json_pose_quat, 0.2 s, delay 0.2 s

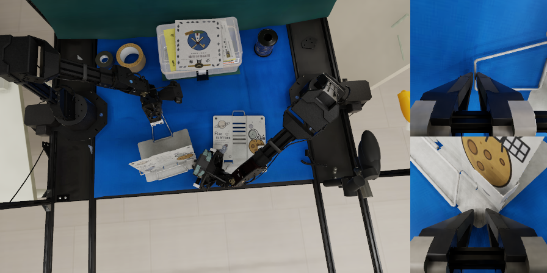R -226 34 16, 37 66 -66, 87 -50 -1, 12. L -13 174 24, -10 -1 -99, -97 -21 10, 3. Camera -318 -2 941, 21 -1 -98, -8 -100 0
{"right": {"position": [-0.226, 0.034, 0.016], "rotation": [0.211, -0.788, -0.455, -0.356], "gripper": 0.012}, "left": {"position": [-0.013, 0.174, 0.024], "rotation": [0.037, 0.775, -0.629, -0.038], "gripper": 0.003}}

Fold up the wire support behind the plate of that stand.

{"right": {"position": [-0.224, 0.032, 0.009], "rotation": [0.202, -0.793, -0.454, -0.353]}, "left": {"position": [-0.049, 0.163, 0.096], "rotation": [0.154, 0.762, -0.617, -0.124], "gripper": 0.000}}
